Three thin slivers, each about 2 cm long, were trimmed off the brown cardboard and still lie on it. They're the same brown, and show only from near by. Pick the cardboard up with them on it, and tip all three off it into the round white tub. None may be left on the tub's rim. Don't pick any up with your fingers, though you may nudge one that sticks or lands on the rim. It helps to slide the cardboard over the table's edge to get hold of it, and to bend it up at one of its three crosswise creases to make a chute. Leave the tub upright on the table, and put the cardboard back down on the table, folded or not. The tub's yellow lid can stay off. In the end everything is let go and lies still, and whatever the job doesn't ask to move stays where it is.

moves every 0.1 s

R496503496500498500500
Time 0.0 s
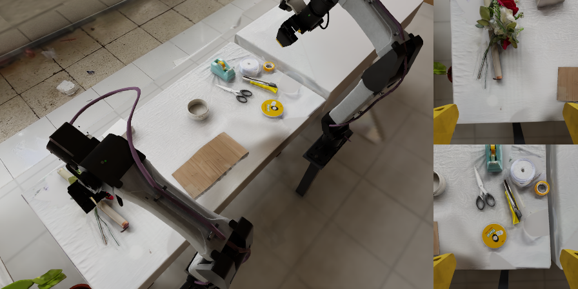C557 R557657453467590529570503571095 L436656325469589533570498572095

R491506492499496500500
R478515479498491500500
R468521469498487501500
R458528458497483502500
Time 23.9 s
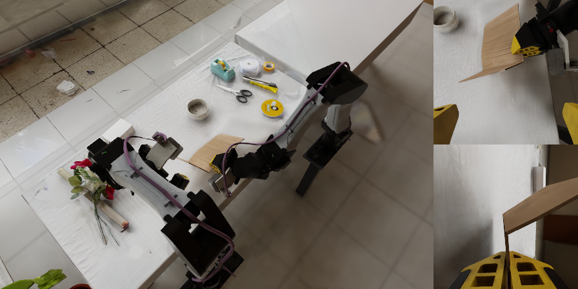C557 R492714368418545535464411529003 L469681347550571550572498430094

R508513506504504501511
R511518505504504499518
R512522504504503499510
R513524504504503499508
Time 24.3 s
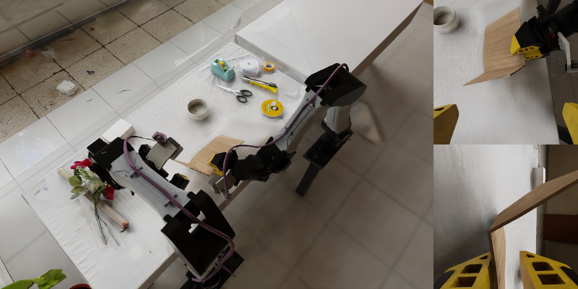C557 R492715367417544535464411529022 L469681347550571550572498430094

R514525505505503499500
R518519503505504499500
R523513502504504500500
R532504498504504500500
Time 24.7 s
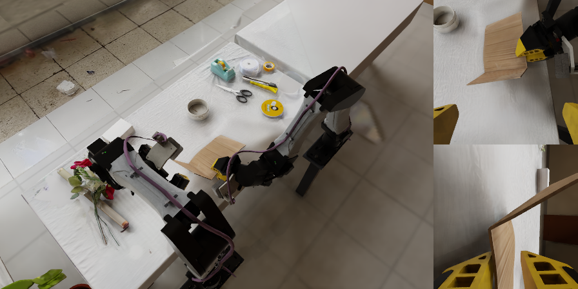C557 R496718364417545534464411529024 L469681347550571550572498430094

R540499497504504499500
R542483497504504500516
R541469498504505501516
R533470505505506501529
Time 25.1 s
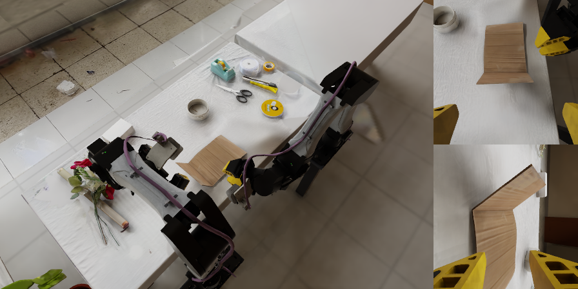C557 R506712358417545532464412529044 L469681347550571550572498430094

R527478510506507499521
R517490513507506499511
R511497513507505499500
R508500512506504500500
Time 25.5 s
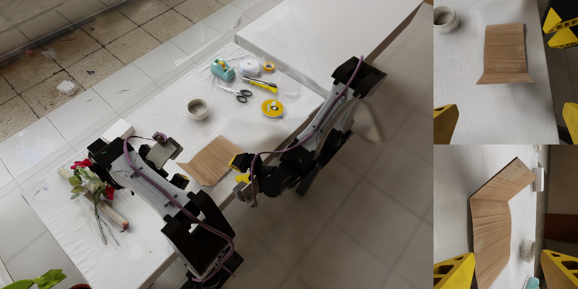C557 R510708359418546535463412529060 L469681347550571550572498430094

R506499509505504501500
R505498508505504502500
R504497507504503502500
R503497506504502502500
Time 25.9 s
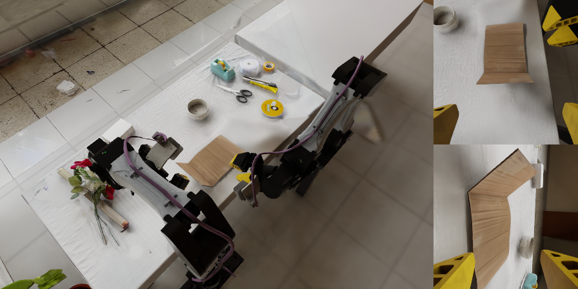C557 R511708360419545537463411528060 L469681347550571550572498430094

R502499505503502501500
R502500503
R501501502
hold
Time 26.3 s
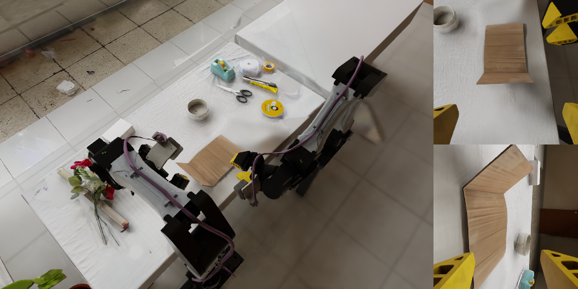C557 R511707361419543539465410526060 L469681347550571550572498430094

hold
hold
hold
hold
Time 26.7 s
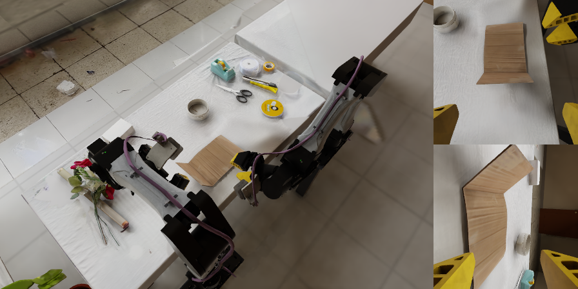C557 R511707361419543540465410526060 L469681347550571550572498430094

hold
hold
hold
hold
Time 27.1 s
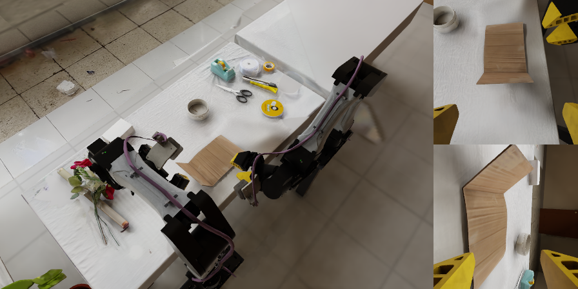C557 R511707361419543540465410526060 L469681347550571550572498430094

hold
hold
hold
hold
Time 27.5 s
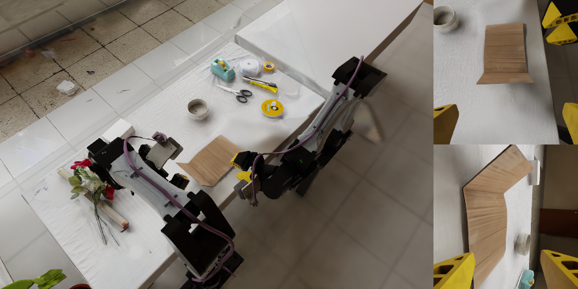C557 R511707361419543540465410526060 L469681347550571550572498430094

done
